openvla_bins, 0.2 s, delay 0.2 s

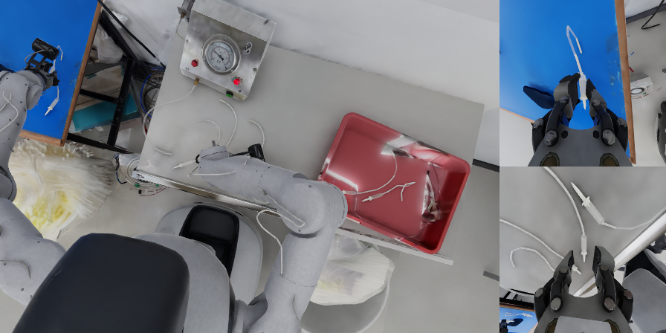R -56 8 1041, 14 3 99, 28 96 -7, 36. L -714 -340 1063, -18 -49 85, 81 42 41, 9. Camera 1092, 0 -6 -100

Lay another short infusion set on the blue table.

127 129 128 128 127 129 77 128 128 129 128 128 128 0
